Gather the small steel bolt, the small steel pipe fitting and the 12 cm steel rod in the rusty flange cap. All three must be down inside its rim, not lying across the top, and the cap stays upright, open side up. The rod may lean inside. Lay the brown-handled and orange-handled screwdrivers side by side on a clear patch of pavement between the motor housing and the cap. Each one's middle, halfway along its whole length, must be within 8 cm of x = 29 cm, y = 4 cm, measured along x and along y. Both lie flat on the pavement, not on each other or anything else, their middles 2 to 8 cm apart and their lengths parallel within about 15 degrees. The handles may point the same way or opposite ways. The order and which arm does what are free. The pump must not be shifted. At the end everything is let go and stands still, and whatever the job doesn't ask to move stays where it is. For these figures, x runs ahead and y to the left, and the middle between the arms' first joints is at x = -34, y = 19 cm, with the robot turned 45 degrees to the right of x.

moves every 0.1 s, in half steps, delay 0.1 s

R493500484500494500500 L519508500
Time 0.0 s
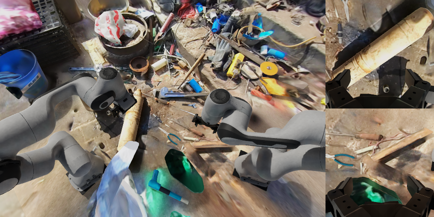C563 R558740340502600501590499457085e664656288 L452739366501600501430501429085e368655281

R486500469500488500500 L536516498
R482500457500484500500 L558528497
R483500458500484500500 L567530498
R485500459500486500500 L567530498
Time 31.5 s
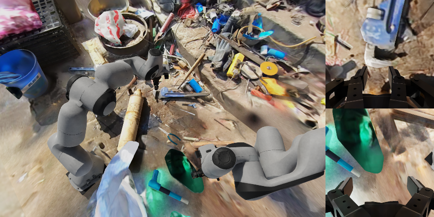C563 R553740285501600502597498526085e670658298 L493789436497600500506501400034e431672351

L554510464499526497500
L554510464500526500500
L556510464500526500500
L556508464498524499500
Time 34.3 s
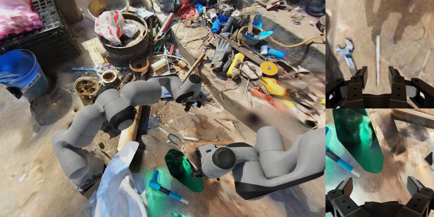C563 R553740285501600502597498526085e670658298 L546799400500600499459499409034e452687346

hold
hold
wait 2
L500520500502500501500
L500536500503498502500
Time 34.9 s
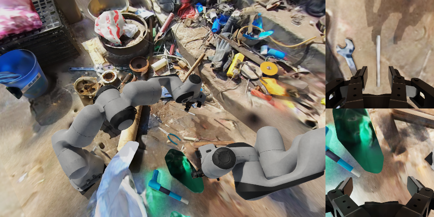C563 R553740285501600502597498526085e670658298 L546800400499600499459499409034e452688346

L502536501
L502526501
L500516504
L501518503
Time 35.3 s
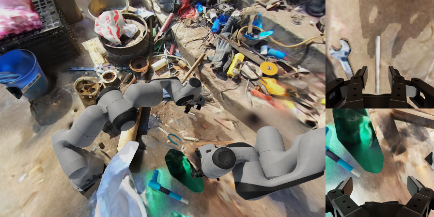C563 R553740285501600502597498526085e670658298 L546806400498600501460500408034e454691346

L502516501
L502510501
L502510501
L502510501
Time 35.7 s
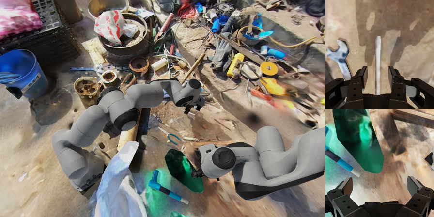C563 R553740285501600502597498526085e670658298 L546809400498600500460500408034e454692347

L502510501
L501506503
L499506502
L499506502
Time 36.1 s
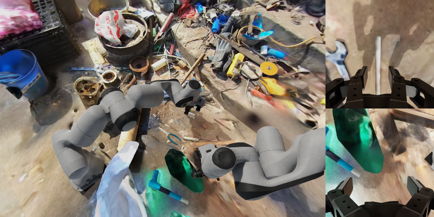C563 R553740285501600502597498526085e670658298 L546811400498600500460500408034e455693347

L500504500501500498466
L502502501501500498466
L500502500500500500470
L500500500500500500479
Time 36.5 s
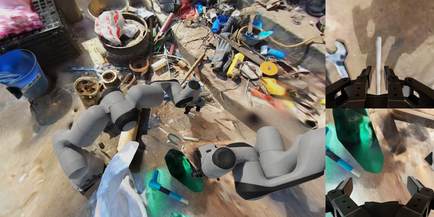C563 R553740285501600502597498526085e670658298 L546812400499600501460500408011e455694347

L500500500500500500489
L500500500500500500492
L500500500500500500492
L495486504500500500492
L492470509
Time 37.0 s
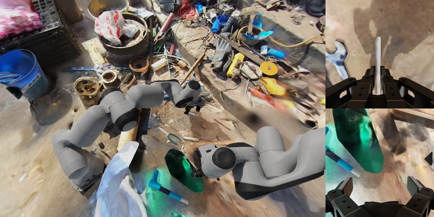C563 R553740285501600502597498526085e670658298 L546812400499600501460500408008e454693347

L475436522
L462416533
L446418547500500500492
L443434552
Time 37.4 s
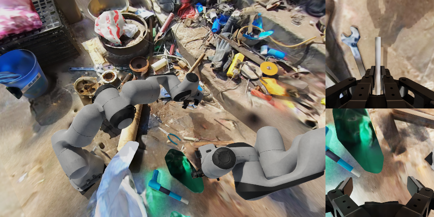C563 R553740285501600502597498526085e670658298 L539796408499600502461501408008e449685347

L447462550500500500492
L452472546
L458478540501498498492
L455482541
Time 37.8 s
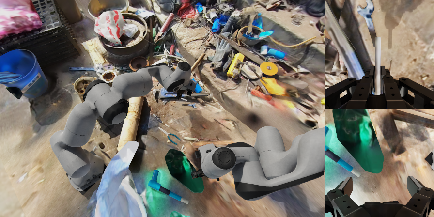C563 R553740285501600502597498526085e670658298 L530789418499600502461502408008e443680349

L452488546
L453492549
L455494548
L456494546501500498492
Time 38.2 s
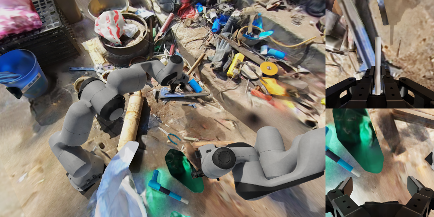C563 R553740285501600502597498526085e670658298 L519787430499600503462503408008e439678352

L455496545
L454498547501498498492
L454498550
L457498549
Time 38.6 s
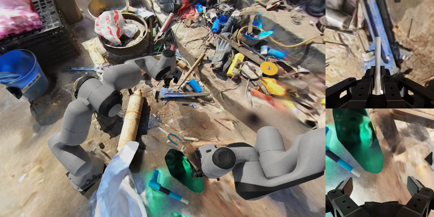C563 R553740285501600502597498526085e670658298 L508786440500600504463504407008e435678355

L457498549501500498492
L455500548
L457500549
L458500552501500498492
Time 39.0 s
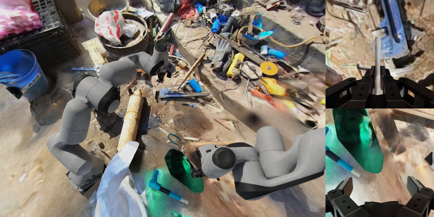C563 R553740285501600502597498526085e670658298 L499786451500600505464505407008e432679358

L456500551
L457498549501498498492
L457498549
L456500551
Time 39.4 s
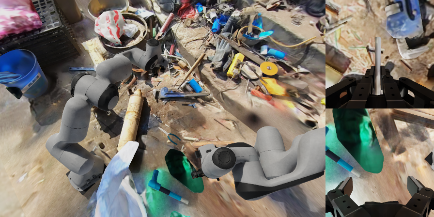C563 R553740285501600502597498526085e670658298 L490786460501600506465506406008e430681362

L457500549
L458498552
L458498552501500498492
L458498552
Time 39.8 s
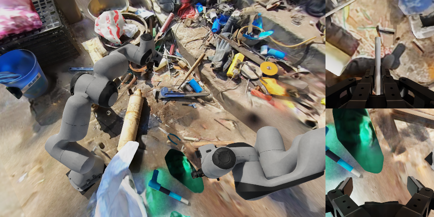C563 R553740285501600502597498526085e670658298 L480786471501600507465507406008e427685367

L457500549
L459500550
L458498552
L458500552
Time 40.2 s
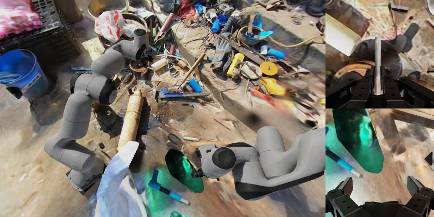C563 R553740285501600502597498526085e670658298 L469786484501600507466507406008e424691372

L461500546
L478500529
L484498523
L482498522
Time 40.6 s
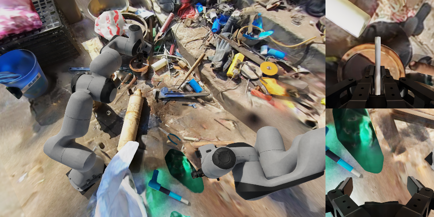C563 R553740285501600502597498526085e670658298 L464786491501600507465507406008e421698377

L476500528
L482502519
L492502514
L494500510
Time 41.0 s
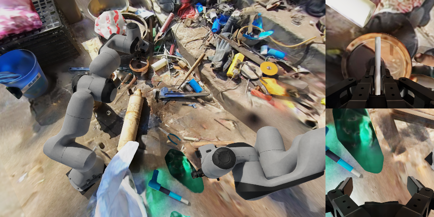C563 R553740285501600502597498526085e670658298 L460787495501600507465507406008e420702379

L490500513
L490500508
L494500506
L496502507
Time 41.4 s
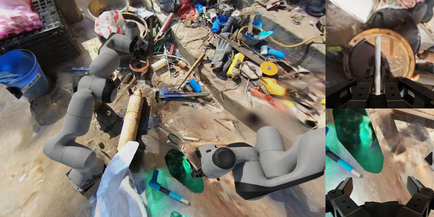C563 R553740285501600502597498526085e670658298 L458787497501600507465507406008e419705380

L493504508
L493508508
L496504502
hold
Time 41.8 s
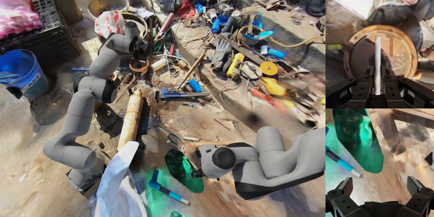C563 R553740285501600502597498526085e670658298 L457788499501600507465507406008e419707381

hold
hold
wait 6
L501522498
L501542498
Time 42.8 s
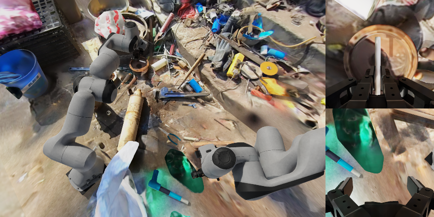C563 R553740285501600502597498526085e670658298 L457789498501600506465506406008e419708381

L502538501
L502528504
L501520503
L502528501
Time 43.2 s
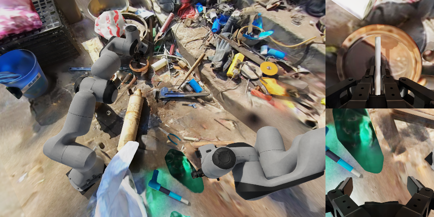C563 R553740285501600502597498526085e670658298 L457795498501600506465507406008e419710382

L501526503
L501516503
L501510503
L501516503
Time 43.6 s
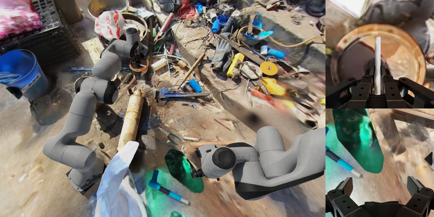C563 R553740285501600502597498526085e670658298 L457799498501600506465506406008e419712382

L501516503
L501512503
L501508503
L501510503
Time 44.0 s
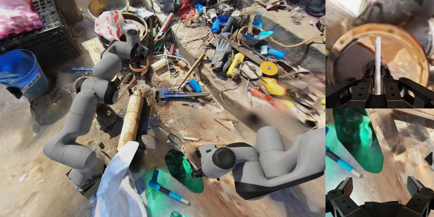C563 R553740285501600502597498526085e670658298 L457802498501600506465506406008e419713382

L501508503500498500518
L501504503500498500518
L502500501500498500517
L502502501502500501507
